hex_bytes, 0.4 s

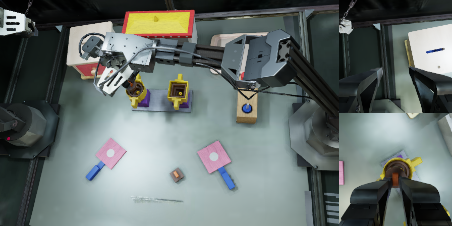R -248 708 365, -17 98 10, 58 1 81, 8. L -542 623 516, 7 90 43, 99 0 -16, 43. Camera 854, -17 92 35, 98 18 0

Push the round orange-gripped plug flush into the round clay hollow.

7EF7F68767FF80E811FFF800800800800800800500
